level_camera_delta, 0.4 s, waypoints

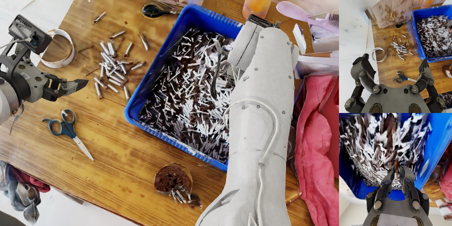R 152 940 369, -1 99 17, 90 8 -43, 13. L -213 833 375, 48 57 67, 81 1 -59, 121. Camera 1008, 0 95 31, 100 0 0

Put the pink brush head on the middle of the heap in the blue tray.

R498461490500500500499
